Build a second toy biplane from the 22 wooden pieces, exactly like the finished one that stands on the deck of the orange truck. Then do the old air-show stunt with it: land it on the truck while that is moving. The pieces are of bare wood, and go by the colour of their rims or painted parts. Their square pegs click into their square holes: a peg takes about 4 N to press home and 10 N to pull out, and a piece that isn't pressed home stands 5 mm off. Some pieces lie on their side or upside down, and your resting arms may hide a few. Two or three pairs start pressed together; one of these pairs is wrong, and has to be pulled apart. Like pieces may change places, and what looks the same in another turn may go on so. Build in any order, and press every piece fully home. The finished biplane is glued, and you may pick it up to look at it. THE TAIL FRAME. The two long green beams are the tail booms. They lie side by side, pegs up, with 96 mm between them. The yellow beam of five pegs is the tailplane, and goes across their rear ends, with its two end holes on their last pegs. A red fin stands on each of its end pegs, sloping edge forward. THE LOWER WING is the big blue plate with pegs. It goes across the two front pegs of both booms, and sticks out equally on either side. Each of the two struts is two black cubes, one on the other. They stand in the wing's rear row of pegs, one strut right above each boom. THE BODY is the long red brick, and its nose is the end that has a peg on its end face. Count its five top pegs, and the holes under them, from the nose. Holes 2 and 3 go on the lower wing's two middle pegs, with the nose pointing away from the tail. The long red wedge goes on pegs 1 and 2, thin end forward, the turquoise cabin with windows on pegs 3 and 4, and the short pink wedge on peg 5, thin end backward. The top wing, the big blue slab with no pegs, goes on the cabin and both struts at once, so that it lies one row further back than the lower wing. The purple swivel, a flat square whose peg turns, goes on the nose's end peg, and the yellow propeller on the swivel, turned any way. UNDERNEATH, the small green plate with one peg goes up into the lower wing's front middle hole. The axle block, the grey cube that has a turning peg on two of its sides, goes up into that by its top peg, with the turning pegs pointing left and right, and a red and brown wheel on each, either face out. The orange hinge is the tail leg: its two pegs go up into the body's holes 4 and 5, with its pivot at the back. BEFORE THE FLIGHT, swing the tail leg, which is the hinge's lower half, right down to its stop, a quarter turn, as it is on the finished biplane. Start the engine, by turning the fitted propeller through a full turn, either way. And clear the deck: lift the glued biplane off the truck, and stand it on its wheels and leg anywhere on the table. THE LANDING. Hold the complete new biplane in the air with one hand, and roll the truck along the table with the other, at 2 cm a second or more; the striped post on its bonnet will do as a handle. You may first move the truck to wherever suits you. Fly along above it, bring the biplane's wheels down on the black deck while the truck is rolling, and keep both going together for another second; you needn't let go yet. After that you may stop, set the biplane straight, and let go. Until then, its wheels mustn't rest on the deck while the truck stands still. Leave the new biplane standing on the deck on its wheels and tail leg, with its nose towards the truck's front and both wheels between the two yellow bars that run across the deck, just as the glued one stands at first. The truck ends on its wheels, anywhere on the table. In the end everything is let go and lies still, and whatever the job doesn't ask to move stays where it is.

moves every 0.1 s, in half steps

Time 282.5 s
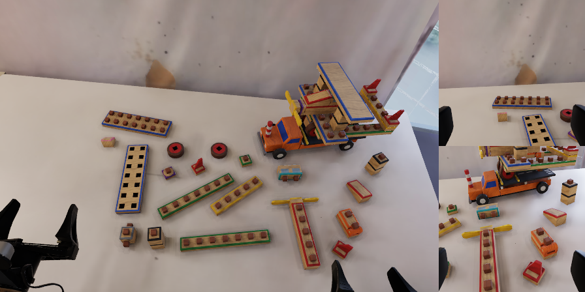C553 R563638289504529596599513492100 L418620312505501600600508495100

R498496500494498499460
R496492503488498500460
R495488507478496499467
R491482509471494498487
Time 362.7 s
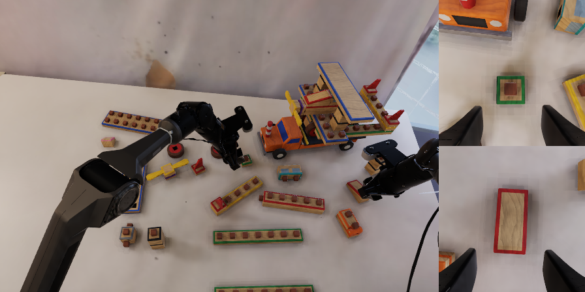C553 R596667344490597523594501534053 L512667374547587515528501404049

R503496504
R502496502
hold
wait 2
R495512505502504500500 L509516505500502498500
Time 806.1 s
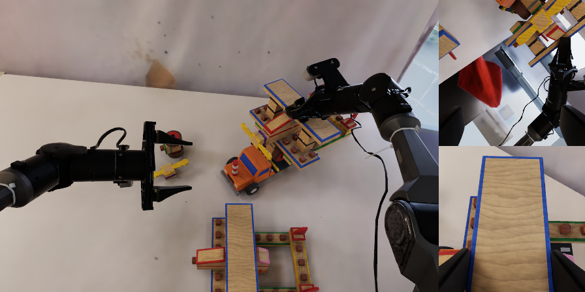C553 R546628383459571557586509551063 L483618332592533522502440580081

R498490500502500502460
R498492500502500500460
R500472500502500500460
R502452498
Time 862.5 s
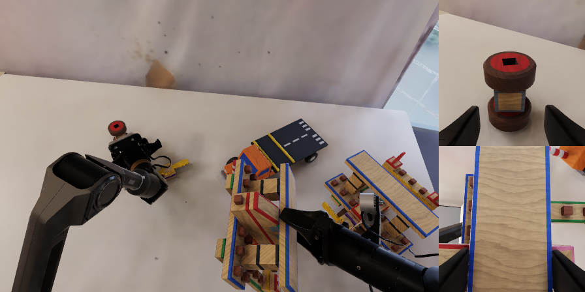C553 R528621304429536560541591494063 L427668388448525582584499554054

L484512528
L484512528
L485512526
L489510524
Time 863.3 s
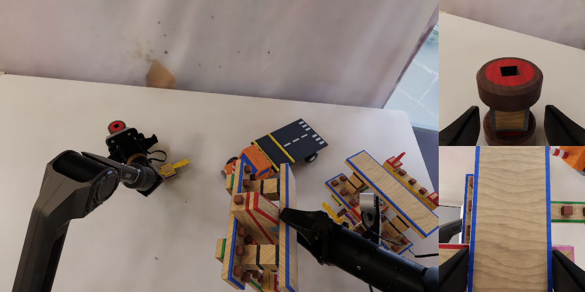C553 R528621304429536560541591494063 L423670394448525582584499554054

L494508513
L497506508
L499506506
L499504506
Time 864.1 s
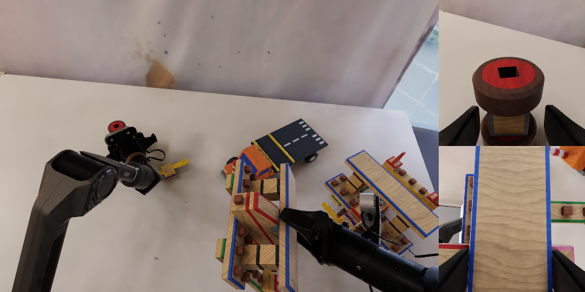C553 R528621304429536560541591494063 L422671395449526582585499553054

hold
L500500500500500500460
L502500500500500500460
L502500500500500500460
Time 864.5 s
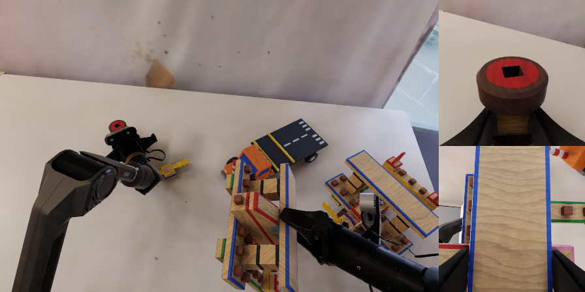C553 R528621304429536560541591494063 L422671395449526582585499553031

L502500500500500500470
L502480498500500500470
L500460498500500500470
L521440503502508500490
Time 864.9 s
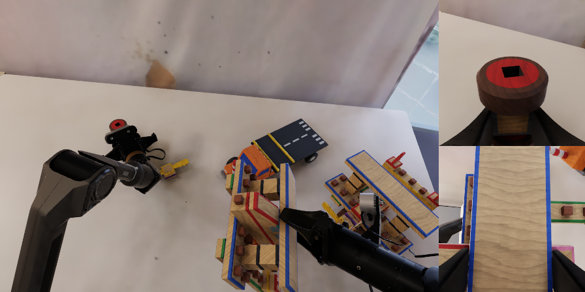C553 R528621304429536560541591494063 L423670396450527583586500552031

L537424507504514499490
L541432506504514497490
L551434505504520499490
L561432506504524499490
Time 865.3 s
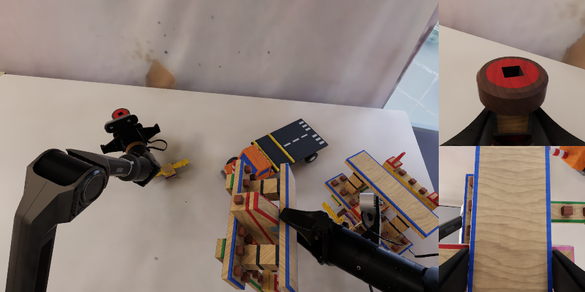C553 R528621304429536560541591494063 L427661397456526586589498546031

L567426505504526501490
L571422502504528501490
L570420498506528501490
L570422496506528503490
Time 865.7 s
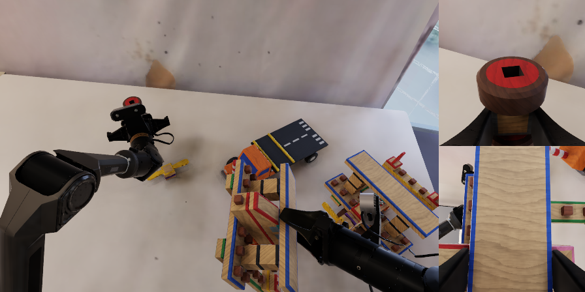C553 R528621304429536560541591494063 L439649399470525592595497531031

L570422492506528503490
L569422491507528505490
L569422487506528503490
L566422483507528505490
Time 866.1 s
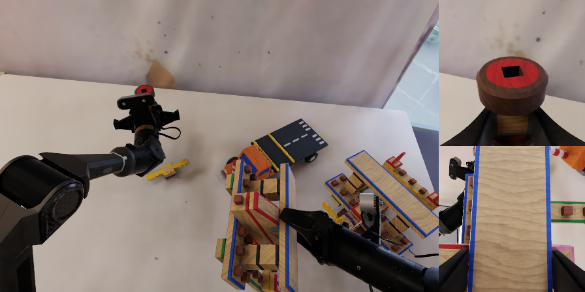C553 R528621304429536560541591494063 L449638398484522596599498517031

L566422479507528505490
L565422477509528505490
L565422473509528507490
L564422469509528507490
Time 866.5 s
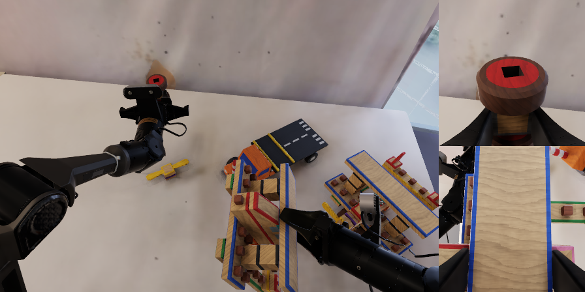C553 R528621304429536560541591494063 L458628396497519598600500503031

L562422465509528507490
L559422462509528509490
L557422458509528509490
L557422456511526509490
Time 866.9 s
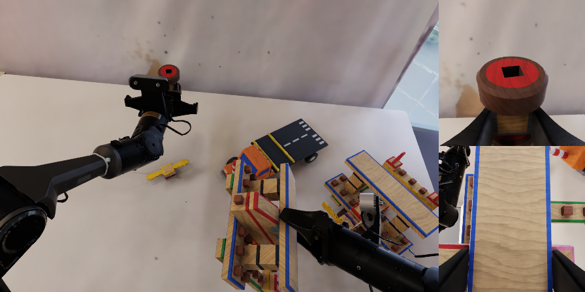C553 R528621304429536560541591494063 L468616390513515598599505486031

L554422452511526509490
L551424449512526511490
L549424447512526511490
L547426443512526511490
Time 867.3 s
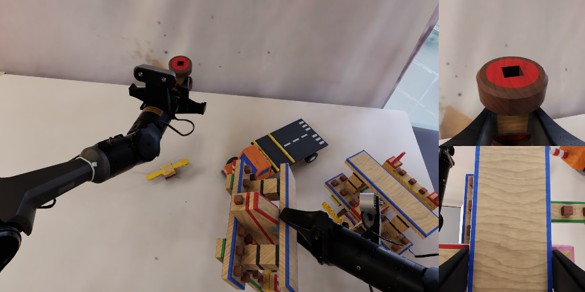C553 R528621304429536560541591494063 L476605384526511596596511473031

L544426441514526510490
L542428440514524512490
L538428436514524512490
L535430433514524512490
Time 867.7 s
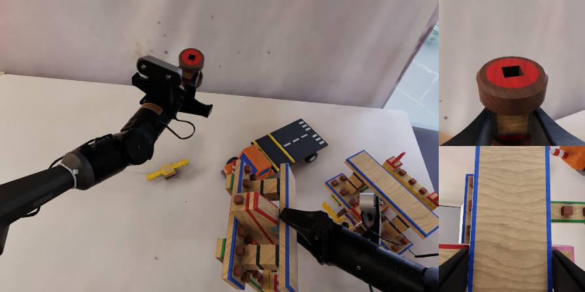C553 R528621304429536560541591494063 L483594375538507592590520461031

L533430431514524512490
L530432427516524514490
L526434424516522514490
L524436424518522514490
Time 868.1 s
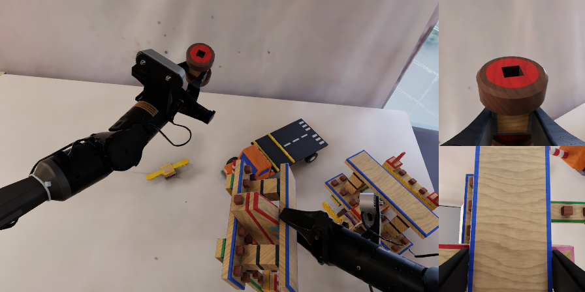C553 R528621304429536560541591494063 L487586366548505587583528452031

L519438421518522514490
L515438419518522514490
L513440419518520514490
L509442416518520514490
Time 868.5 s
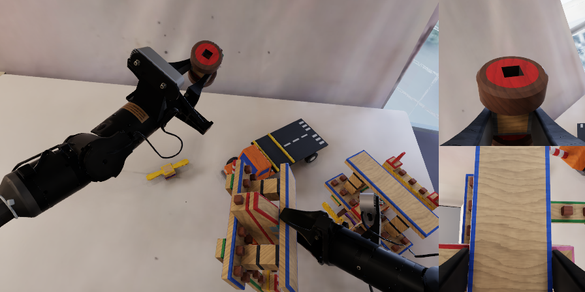C553 R528621304429536560541591494063 L490575353560501580573542446031

L504446415518520516490
L500448415518518516490
L496452414520518515490
L492452412522518515490
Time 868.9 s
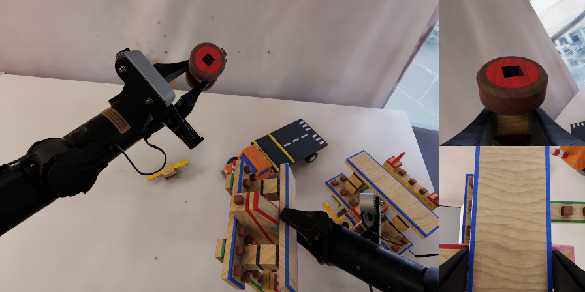C553 R528621304429536560541591494063 L491568342567500575564552443031

L489456417520516515490
L482458416523516517490
L478462414523516517490
L477464418522514515490
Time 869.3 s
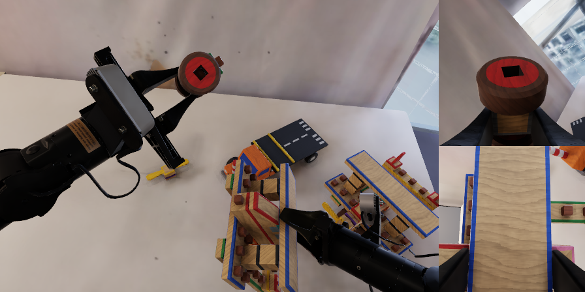C553 R528621304429536560541591494063 L488561327574498568551568447031

R493488505500498502490 L471468419525514517490
R487474510501496504490 L467472418525514517490
R484466514501494506490 L467474422522512515490
R479452521501492508490 L461476423522510513490
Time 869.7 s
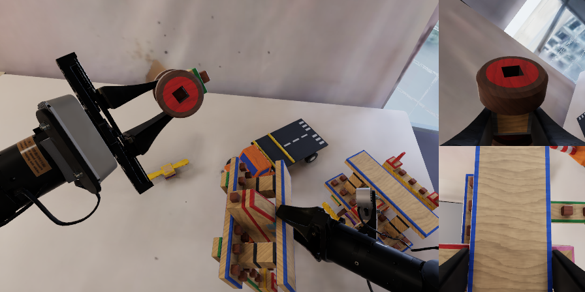C553 R526619305426536558540591495063 L482557315578497562539580454031

R471444524501490508490 L453480424522510513490
R469440522501490510490 L452484430522508515490
R463434521501488510490 L448488432525506517490
R457428522502488512490 L445492435524504515490
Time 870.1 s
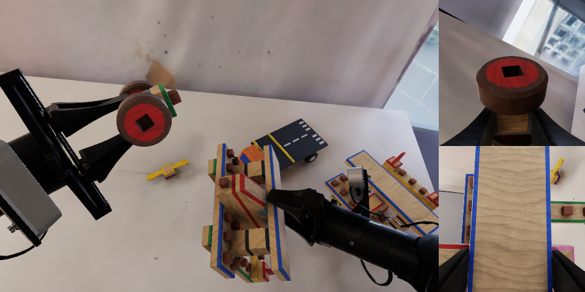C553 R521612308422533553537593497063 L475554306580497559530588463031

R453424523502486512490 L443494437522504515490
R450424519502486514490 L436496442524502515490
R450422517502486514490 L430500445524500515490
R447422513502486514490 L426502450524500515490
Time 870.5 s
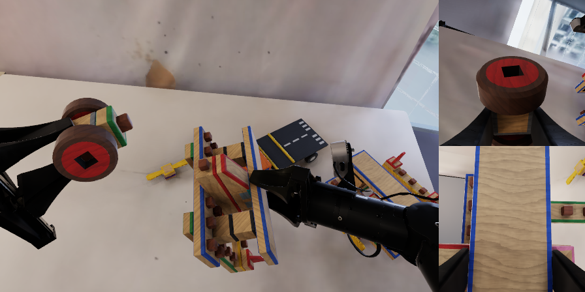C553 R512601311415528544532595501063 L463552294581495558521595478031

R445420510500486514490 L422508458524498515490
R444420506500486516490 L417510469522494513490
R444422504500488516490 L417512471522492511490
R441420500500486516490 L424516474519494509490
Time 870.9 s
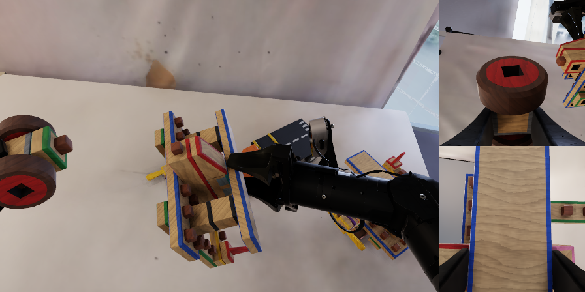C553 R502591312409524535526596503063 L449554289579493560514599493031

R441418498500486516490 L429518480520494511490
R445420497498488516490 L435518485517494510490
R444420491498488516490 L467512496513494506490
R442418488498486516490 L499506506508496503490
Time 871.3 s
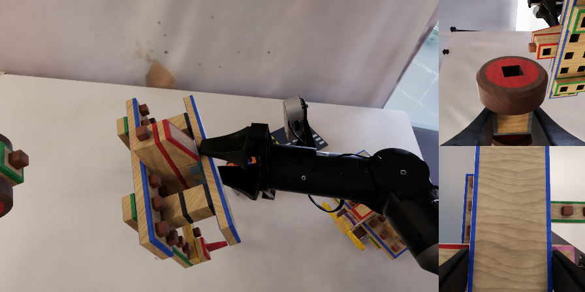C553 R492582310405519525520598504063 L440556287577492563508600502031

R444422488498488516490 L518502512
R452426486498490514490 L515498508
R460434487498492514490 L513496504
R468440490498496512490 L510496501
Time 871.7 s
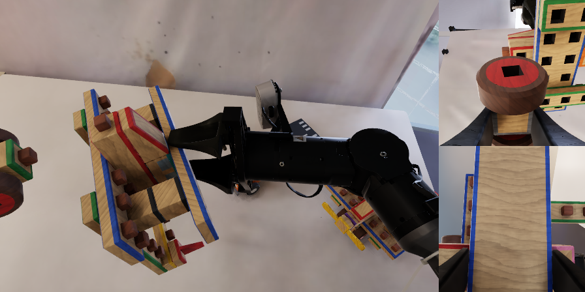C553 R483574307402515515515599503063 L441557288576492564507600504031

R475448491500498512490 L510496501
R486458498499502510490 L508496501
R490460499501502510490 L508496499
R490460503501504510490 L508498499
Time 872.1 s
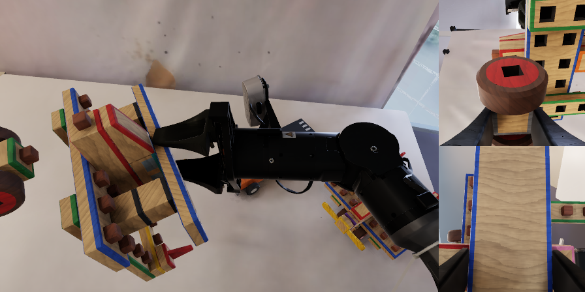C553 R479571305401513511513599503063 L441556289577491564508600504031

R490458501501504510490 L506498499
R490458499501502510490
R492458499499502510490
R492458499499504510490
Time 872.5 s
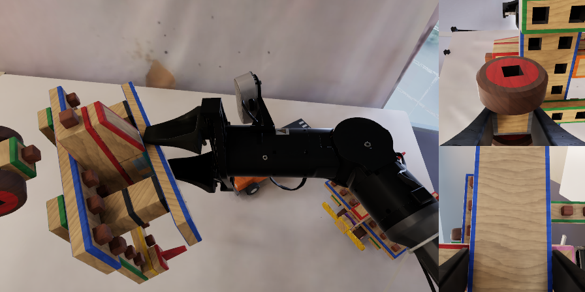C553 R477570304401512509512599503063 L442556289577491563508600504031

R494462501499504510490
R498464502501506508490
R501466506503506508490
R503468508503508508490
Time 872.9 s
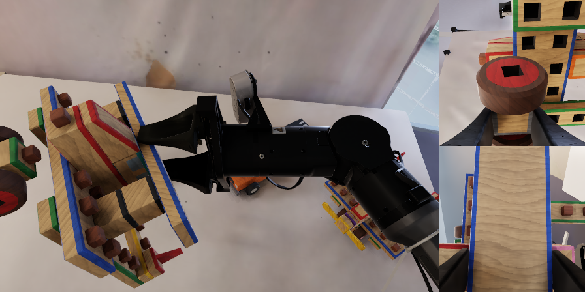C553 R476568303401511507511599502063 L442556289577491563508600504031

R503472508503508508490
R503474508503508508490
R503474508503508506490
R505478507503506506490
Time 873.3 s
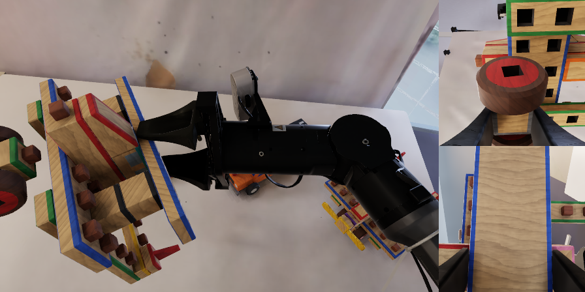C553 R476567304401510508510599502063 L442556289577491563508600504031

R505484503
R504490499
R502494498
hold
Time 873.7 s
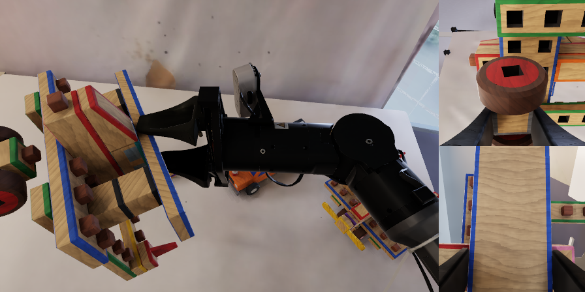C553 R476565304401508510508600502063 L442556289577491563508600504031

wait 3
L506502503
L515504506496500503490
L515504506
L513504506
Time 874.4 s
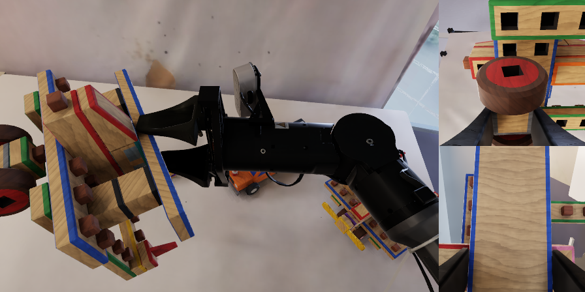C553 R476565304401508510508600503063 L444557289577493563507600503031

L506500503
L504498501
hold
L504500501
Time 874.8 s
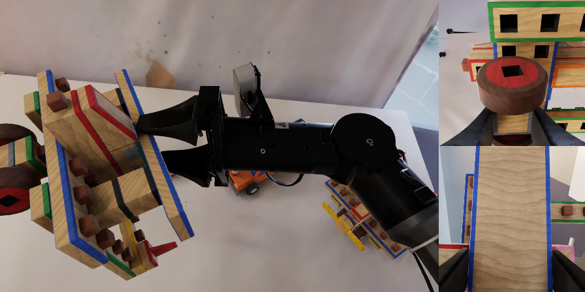C553 R476565304401508510508600503063 L445557290577493563507600503031

L502502502
L502504502
L501504504
L499502506
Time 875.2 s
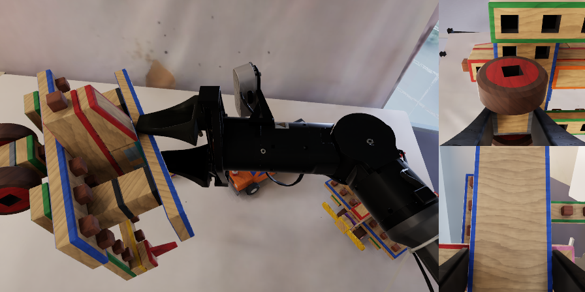C553 R476565304401508510508600503063 L445557290577493563508600502031

L499500506
L499496504
L502496500
L501496494
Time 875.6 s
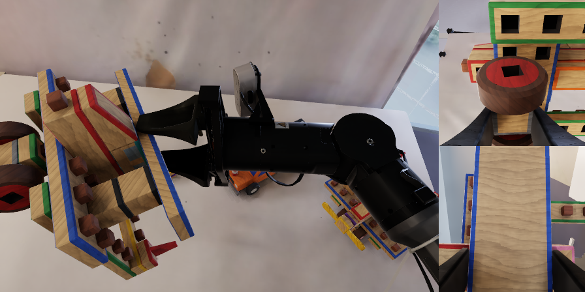C553 R476565304401508510508600503063 L445556290578493563507600502031

L501500496
L502506498
L498504502
L499504504
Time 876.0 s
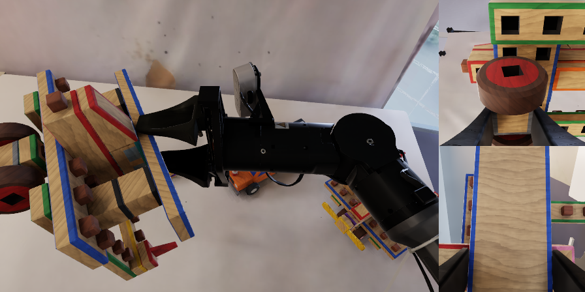C553 R476565304401508509508600503063 L446556290577493563508600502031

L498502502
hold
hold
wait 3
L502500502502496500490
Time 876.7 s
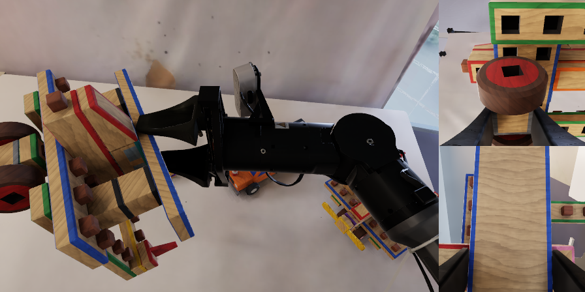C553 R476565304401508510508600503063 L446556290577493563508600502031

L506498501
R497500494500498500490 L513500504
R494502485500494498490 L519502505500500502490
R491504475500490498490 L523504509497500508490
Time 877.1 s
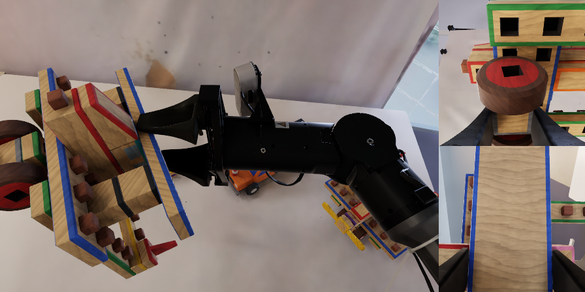C553 R476565305401508510508600503063 L446556291576492565507600504031

R485504464500486498490 L528508512494502515490
R485506462502484498490 L526512511495498509490
R484506458502484498490 L525516509496496503490
R484506458502484498490 L525518509502500498490
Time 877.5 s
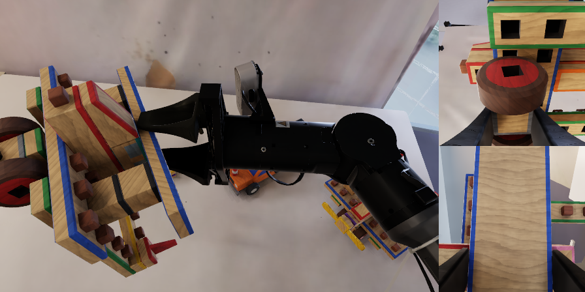C553 R477564305401508511508600503063 L447556291574493567507600503031

R484508458500484498490 L527520508503508495490
R482508460499484496490 L525520509500514502490
R482510460499484496490 L525518509495514511490
R482510460499482496490 L523518509494506513490
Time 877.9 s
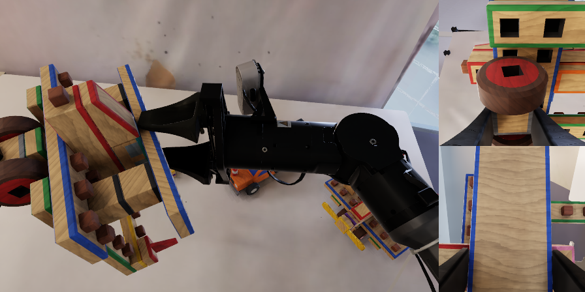C553 R477564305401508512508600504063 L447556291576490564509599505031

R482510458498482498490 L523516507493498511490
R485508468498486498490 L517514504497496506490
R489508477500490498490 L514512502
R492506483498492498490 L510510501
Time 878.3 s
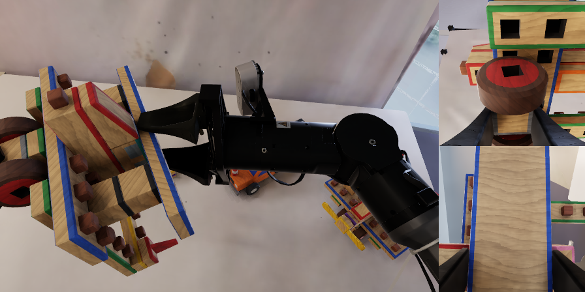C553 R477564305401508511508600504063 L447556291576492565507600504031

R494506487498494498490 L506508501498502502490
R497504492498496500490 L504506499
R497504496 L504504499
R500504498498498500490 L502504498498500500490
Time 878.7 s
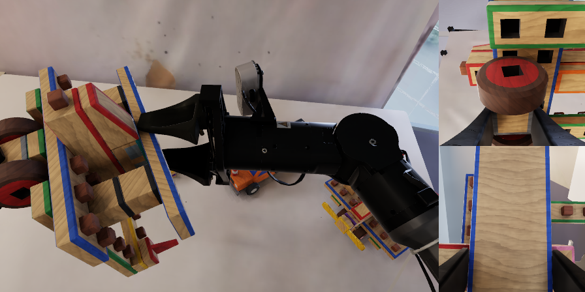C553 R477564305401508511509600504063 L447556291576492564507600504031

R502502502 L500502498
hold
hold
hold
